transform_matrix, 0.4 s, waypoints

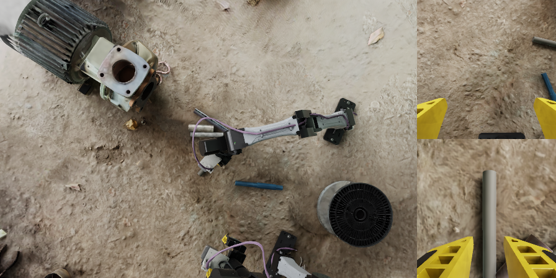R 417 65 68, 10 38 -92, 96 -28 -1, 33. L 272 352 311, 47 0 -88, -2 -100 -1, 94. Camera 422 111 1404, 4 -8 -100, -90 -43 0
right matrix: 0.257 0.961 0.102 0.417 0.882 -0.277 0.380 0.065 0.394 -0.008 -0.919 0.068; gripper: 0.033
left matrix: 0.881 -0.025 0.473 0.272 -0.027 -1.000 -0.001 0.352 0.472 -0.012 -0.881 0.311; gripper: 0.094

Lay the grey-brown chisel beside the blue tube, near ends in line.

right matrix: 0.256 0.961 0.109 0.418 0.882 -0.278 0.381 0.067 0.397 -0.002 -0.918 0.016; gripper: 0.032
